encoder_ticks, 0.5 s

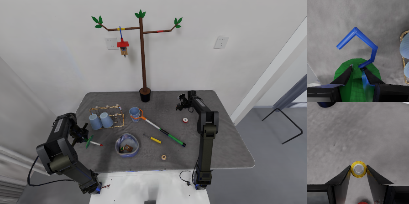R joints -4 124 102 -35 -25 -26, 543 -272 90, 47 37 -80, 51 -85 -10, 29. L joints 27 92 70 -67 4 -49, 258 418 105, 2 -5 -100, 97 -24 3, 16. Camera -125 -22 880, 68 -3 -73, -4 -100 1
2006,3461,3203,1655,1768,1755,29,2357,3092,2845,1285,2094,1490,16

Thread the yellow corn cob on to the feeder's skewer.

1990,3373,3174,1575,1649,1807,0,2268,3070,2908,1208,2180,1359,0
